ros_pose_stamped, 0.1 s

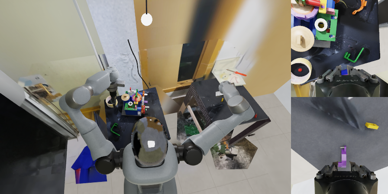R 414 -776 83, -9 -58 -81, 95 -30 10, 30. L 437 229 196, -26 9 -96, -96 2 26, 16. Camera -173 16 1247, 54 -3 -84, -8 -100 -2
right_pose: {position: {x: 0.4142, y: -0.7765, z: 0.0828}, orientation: {x: 0.775, y: 0.552, z: -0.216, w: 0.218}}
right_gripper: {position: 0.0300}
left_pose: {position: {x: 0.4371, y: 0.2295, z: 0.1956}, orientation: {x: 0.690, y: -0.710, z: -0.123, w: 0.064}}
left_gripper: {position: 0.0163}

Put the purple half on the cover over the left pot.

right_pose: {position: {x: 0.4127, y: -0.7774, z: 0.0813}, orientation: {x: 0.775, y: 0.552, z: -0.216, w: 0.218}}
right_gripper: {position: 0.0301}
left_pose: {position: {x: 0.4372, y: 0.2295, z: 0.1954}, orientation: {x: 0.690, y: -0.710, z: -0.122, w: 0.064}}
left_gripper: {position: 0.0169}
